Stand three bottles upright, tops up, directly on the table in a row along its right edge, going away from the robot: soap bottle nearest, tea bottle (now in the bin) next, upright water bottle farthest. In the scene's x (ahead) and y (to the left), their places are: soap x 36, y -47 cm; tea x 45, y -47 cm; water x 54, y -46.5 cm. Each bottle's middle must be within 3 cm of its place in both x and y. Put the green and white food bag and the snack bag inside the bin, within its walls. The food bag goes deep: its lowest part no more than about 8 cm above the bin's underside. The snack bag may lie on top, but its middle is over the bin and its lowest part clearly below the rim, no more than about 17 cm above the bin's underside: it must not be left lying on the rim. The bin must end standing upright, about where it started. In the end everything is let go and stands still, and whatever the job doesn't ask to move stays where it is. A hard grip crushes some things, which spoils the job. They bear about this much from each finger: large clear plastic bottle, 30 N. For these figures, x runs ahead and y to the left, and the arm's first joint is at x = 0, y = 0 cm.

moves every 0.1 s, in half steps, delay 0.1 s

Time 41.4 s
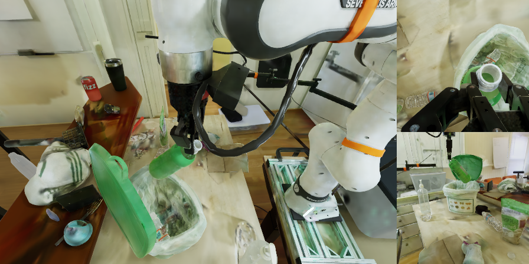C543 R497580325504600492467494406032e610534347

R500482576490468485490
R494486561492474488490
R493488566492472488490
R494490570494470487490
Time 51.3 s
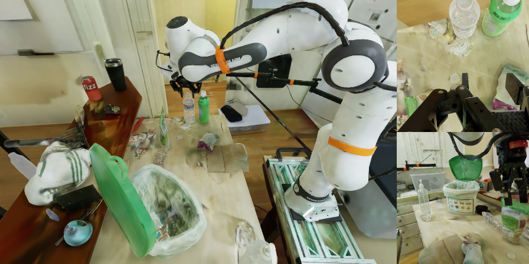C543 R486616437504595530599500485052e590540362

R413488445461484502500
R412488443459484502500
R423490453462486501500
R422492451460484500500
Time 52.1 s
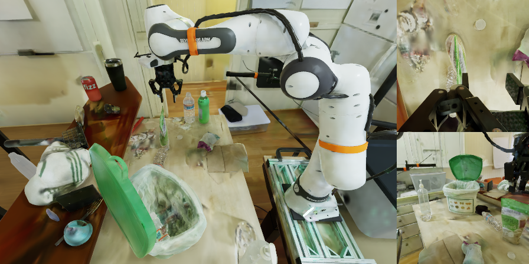C543 R466613422501600495600499498052e572551370

R454506469474488502500
R463504474477490503500
R472508480483492502500
R481510485487494502500
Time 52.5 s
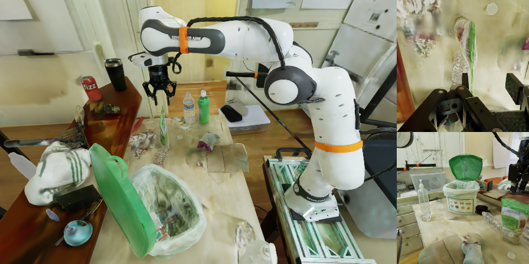C543 R460615418501599485600499502052e565558374

R489512487489494501500
R493514486491494500500
R496514487491494500500
R497514486492496502500
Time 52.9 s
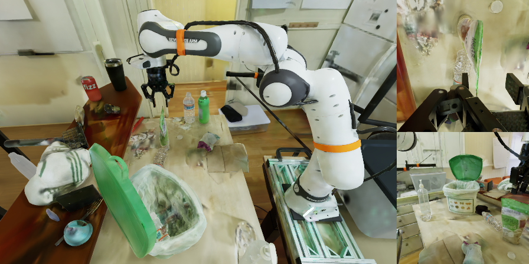C543 R459617418502598483600499503052e563560376

R498508487492496502500
R498504487492496502500
R498500487492496502500
R498500487495498503500
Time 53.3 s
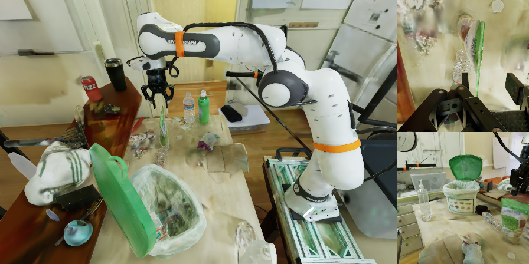C543 R458619418502598482600499504052e562561376

R498498487495498503500
R498498487495498503500
R499500489495498503500
R502500495
hold
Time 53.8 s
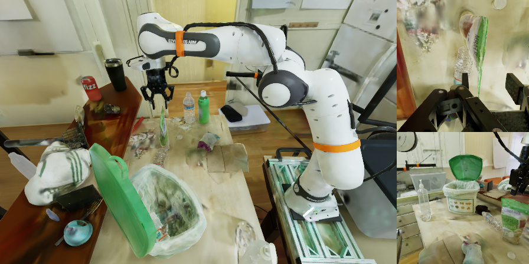C543 R458619417501598480600500505052e563561376

R504500498
R504502498
R503502496
R504502498
hold
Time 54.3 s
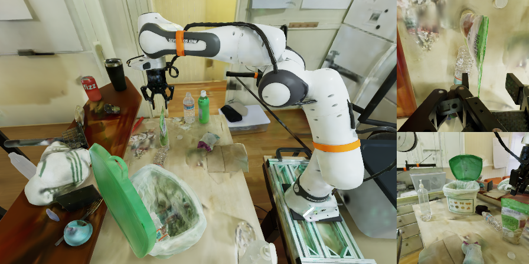C543 R458619416501598479600500505052e563561376

hold
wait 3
R501522497
R500548496
R498568496
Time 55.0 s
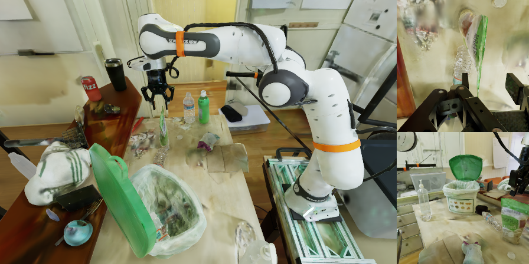C543 R458620416501598479600500505052e563561376

R496578497
R496568497
R496554497
R496530497
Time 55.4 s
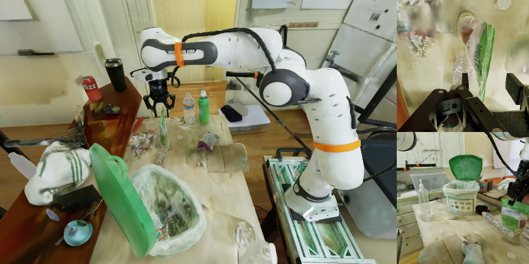C543 R459631416502598478600499505052e563560376

R496514497
R495502498
R495496498
R493496499504500503460
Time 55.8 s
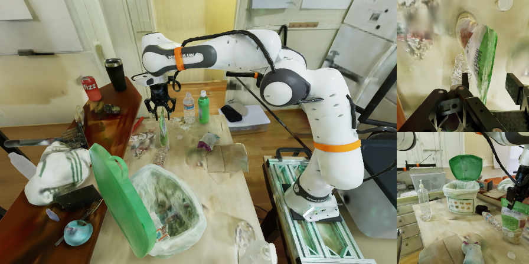C543 R459634416502598478600499505052e563560376

R493498499504500503460
R493500499503500501460
R496502500502500499462
R497502504502500499472
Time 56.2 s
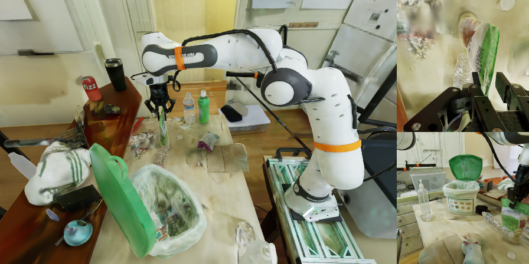C543 R458633415501598479600500505023e564559375

R498502505502500499483
R498502505502500499493
R500502504502500499495
R500502504502500499495
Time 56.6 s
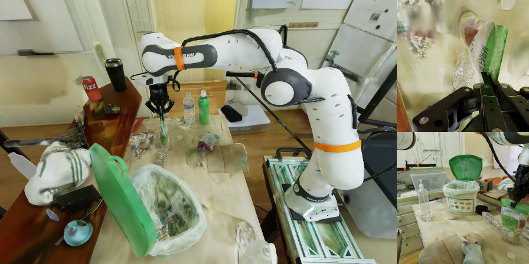C543 R458633415501598479600500505005e564559375

R500502504502500499495
R500502504
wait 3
R499484503
R498466501
R498434501
R500406500
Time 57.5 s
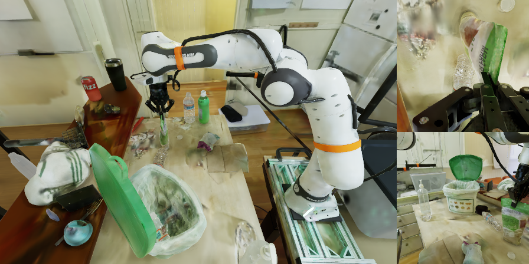C543 R458632416501598480600500505005e564559375

R505398497
R506404499
R506436499
R507464501497504495495
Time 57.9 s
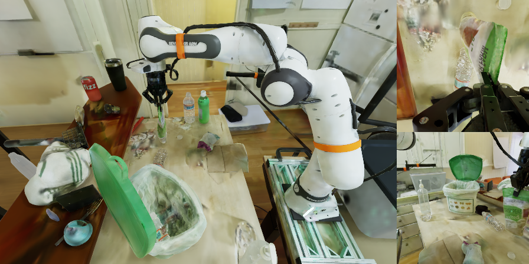C543 R457619416500598481600502506005e564559375

R505486502497504495495
R505498502497504495495
R505500502496504496495
R505498502496504496495
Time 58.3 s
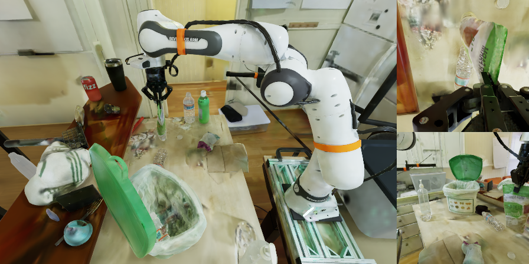C543 R457617416500598481600502506005e563560375

R504496503
R501494502
R499496498
R497496495
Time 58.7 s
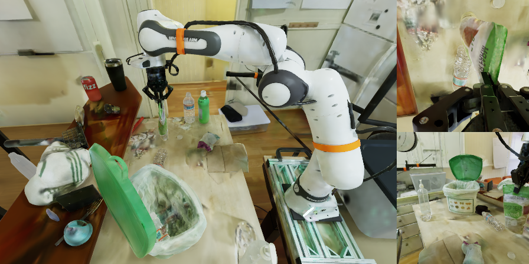C543 R458616417501598480600500505005e563561376

R497498495
R499500494
hold
hold
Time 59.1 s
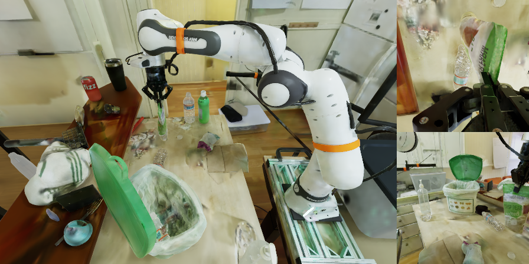C543 R458616416501598479600500505005e562561376

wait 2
R507470465497510499495
R513438431496520497495
R520408401495530498495
R528388381495534498495
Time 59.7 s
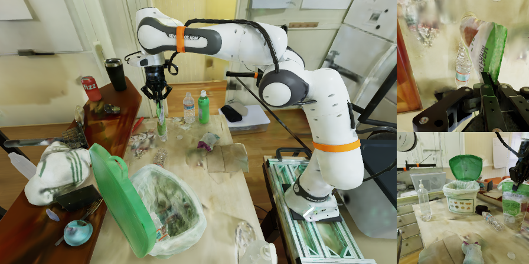C543 R457613412501598478600499499005e563560375

R540384373495534498495
R551392372494536496495
R556402374492536497495
R561412374492536497495
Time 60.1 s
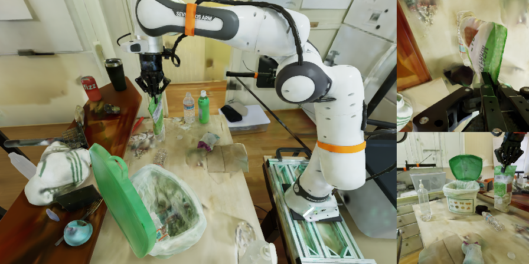C543 R459595395497597477598498481005e570552368

R563418375492536497495
R567422373492536497495
R564434386493532499495
R561446398493528499495
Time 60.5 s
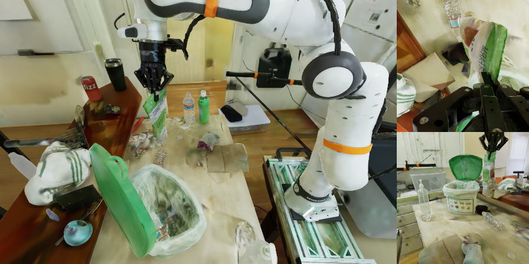C543 R465581377494597474593496465005e580544361

R556454410494526501495
R541474439494518501495
R538478441495518503495
R537476439496520504495
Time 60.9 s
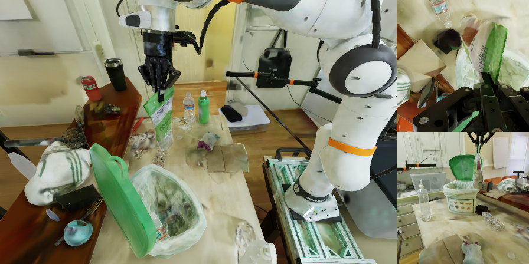C543 R472573364493596473589494455005e589539356

R538470428496522504495
R532476442496518506495
R535474436496518506495
R536476433495520507495
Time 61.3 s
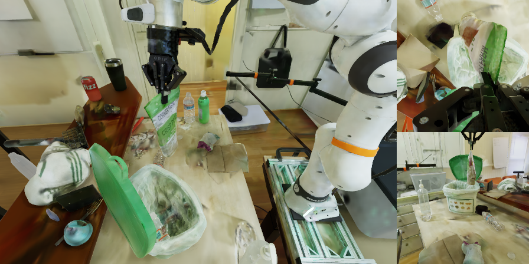C543 R477569355491596472585493448005e595537353

R539474425495524507495
R532480442496518506495
R534482438496520506495
R534484434495524507495
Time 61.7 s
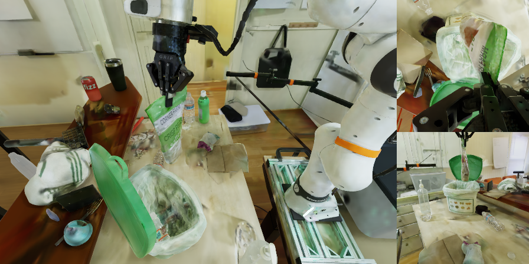C543 R481564345489595472580492440005e602535351

R535484422495528507495
R528488439495522507495
R528496435495524507495
R526506431493530508495
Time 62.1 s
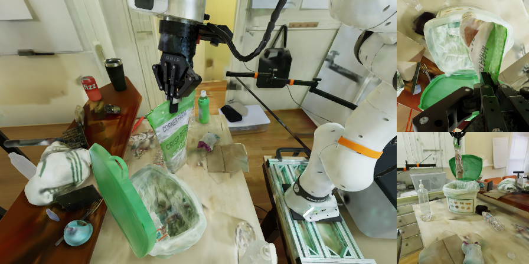C543 R485561334485595472573492432005e609534348

R524512426493532508495
R518532424493536508495
R511550428494540510495
R507554445494534510495
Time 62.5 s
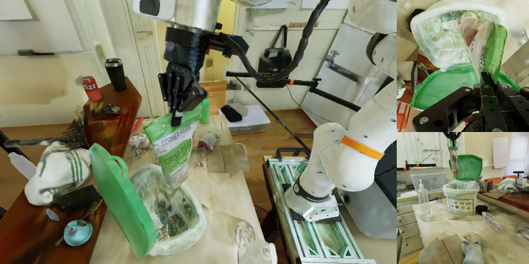C543 R487562322480594473562491422005e616534345

R505566455495532509495
R502572463495530509495
R498574474496522506495
R497574481498516505495
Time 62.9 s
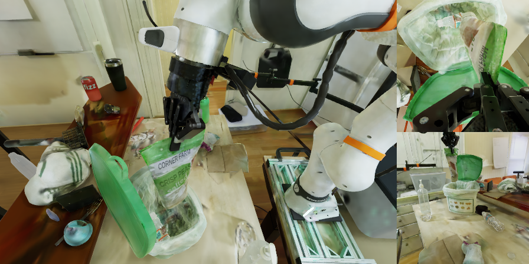C543 R487571314475593475550490414005e621534343

R496572488499510507495
R494570492501506506495
R493578490501504506495
R492584488503502505495
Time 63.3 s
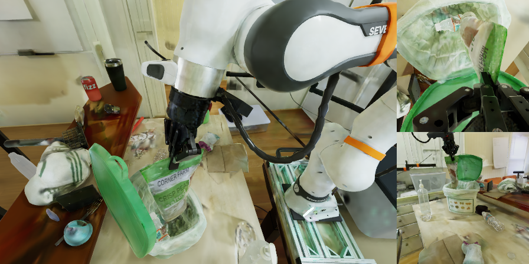C543 R486583310474594476546490412005e622534342

R492576488
R488580486504502503495
R486584485505502502495
R486572489505502502495
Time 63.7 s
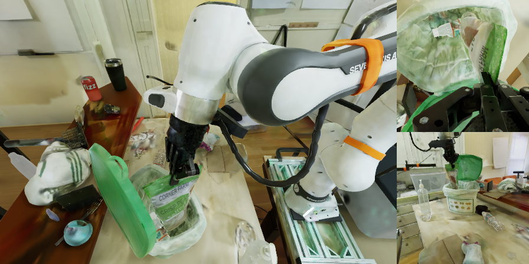C543 R485595308475594477546490412005e621534342

R484576490510502502495
R482580491512502501495
R486560494512502501495
R484566490512500501495
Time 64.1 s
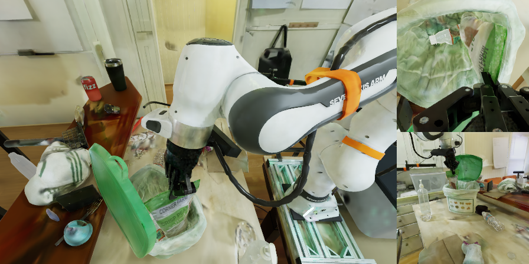C543 R484606305478595480545492411005e617534342

R484568490512500501495
R484556495513500503495
R486556494510500502495
R487550495510500502495
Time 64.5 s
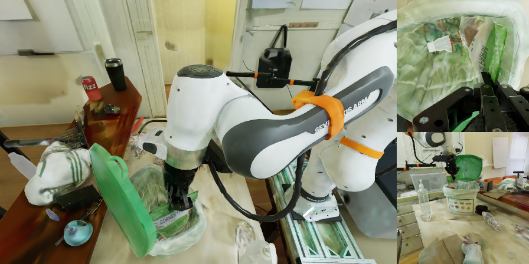C543 R483615303480597484545494411005e612534342

R487540497509500505495
R488536499507500505495
R491532500505500506495
R493528504505500506495
